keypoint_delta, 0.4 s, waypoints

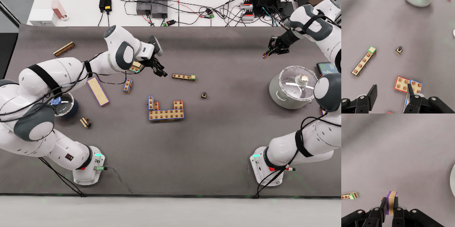R 555 960 718, -38 92 -2, 83 33 -44, 15. L -47 913 570, 58 82 -3, 31 -25 -91, 54. Camera 1214, -1 94 34, 100 1 0

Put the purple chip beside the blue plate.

R382488432475483492449480512 L609538508523473499565446502
